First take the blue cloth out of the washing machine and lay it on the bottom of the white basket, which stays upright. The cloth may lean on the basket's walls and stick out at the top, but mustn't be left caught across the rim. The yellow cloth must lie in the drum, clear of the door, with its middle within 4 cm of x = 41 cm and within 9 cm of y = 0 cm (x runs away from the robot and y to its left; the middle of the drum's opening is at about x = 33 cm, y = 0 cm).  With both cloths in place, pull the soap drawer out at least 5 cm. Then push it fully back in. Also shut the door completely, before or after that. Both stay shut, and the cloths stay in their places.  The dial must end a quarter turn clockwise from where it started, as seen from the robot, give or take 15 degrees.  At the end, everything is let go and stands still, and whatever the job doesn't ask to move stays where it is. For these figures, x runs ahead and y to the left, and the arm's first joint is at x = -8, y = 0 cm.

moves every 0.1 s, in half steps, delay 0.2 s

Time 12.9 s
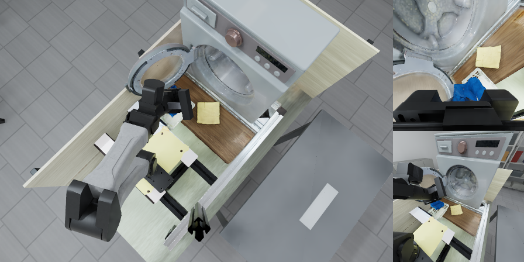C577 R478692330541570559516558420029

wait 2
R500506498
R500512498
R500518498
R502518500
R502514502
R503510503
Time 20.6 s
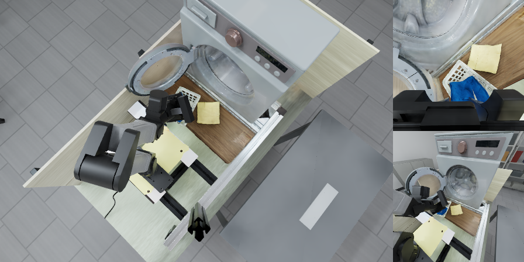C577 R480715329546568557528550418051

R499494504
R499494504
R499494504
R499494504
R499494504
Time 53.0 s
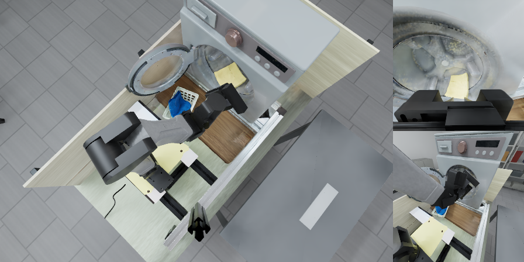C577 R525689333554540574562541433027

R466510469454488486500
R472510467459490489500
R474512467463492490500
R475506471465492492500
R474500475469490489500
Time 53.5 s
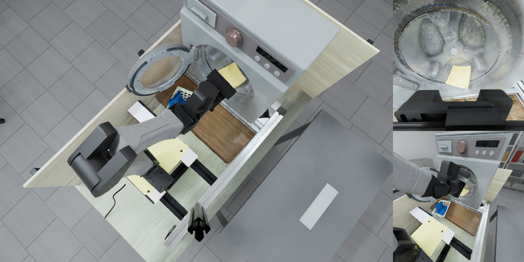C577 R519689332552552568571518432027

R476496477471490488500
R476494477471492488500
R483496477478494493500
R489498478483496496500
R493498477487498499500
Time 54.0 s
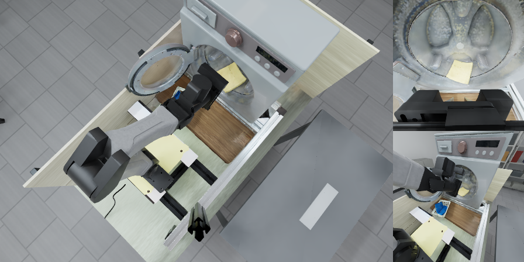C577 R515689331552558563576504435027

R494498481491498498500
R494496485494498499500
R494494485
R495496487
R496498491
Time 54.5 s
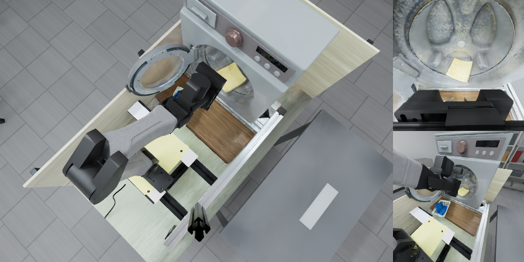C577 R515689329552560562576501435027

R497500497
R500502498
hold
hold
hold
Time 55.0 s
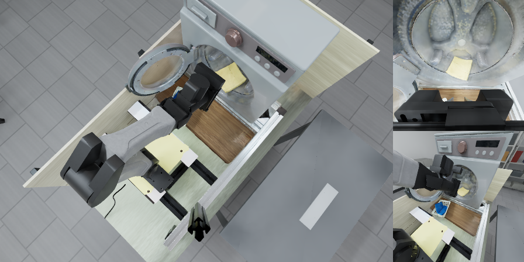C577 R514689328551561561577500436027

R515522511510502491486
R530546522519504483486
R529550520517504484500
R534568521517506484492
R546554533524506478486
R552544537528506477500
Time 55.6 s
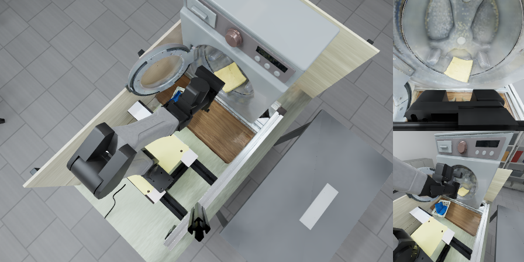C577 R516696330554556563576500435000

R551530542522504481500
R552506550521504483500
R551488552519502485500
R551478554516502488500
R543478546512502491500
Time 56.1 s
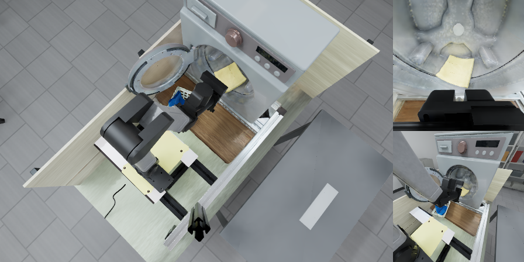C577 R524706337558549565575499434000

R535488537509502494500
R521502522
R509508514
R488500492
R471494474
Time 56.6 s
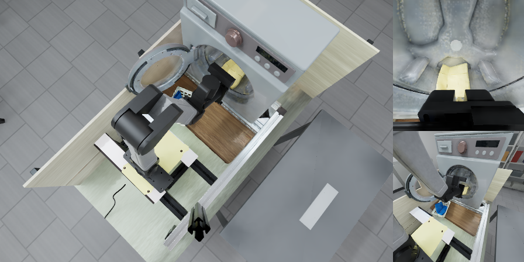C577 R531703343561544565574498432000

R449486456500498508500
R432474446495496515500
R439476458493494516500
R426494455486492528500
R410520447472490541500
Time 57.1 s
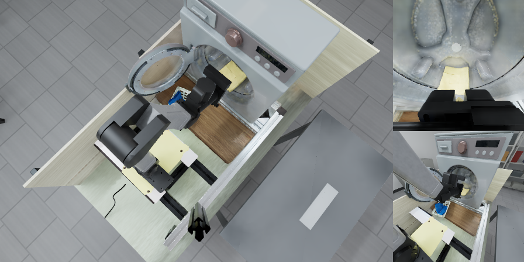C577 R526694338562542566574498432000

R412534448471490544500
R405526454471488545500
R400520459470488550500
R415520470477490542500
R410522473477490542500
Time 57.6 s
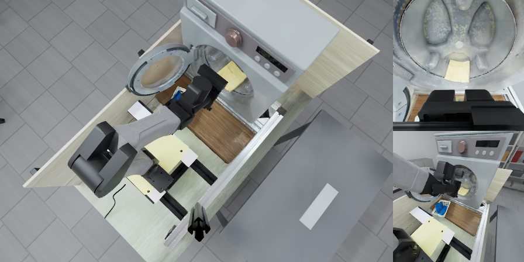C577 R515692330551560562576502435000

R401530471474490547500
R387534472469488552500
R388532478470488550500
R412528481478492540500
R420534481480494537500
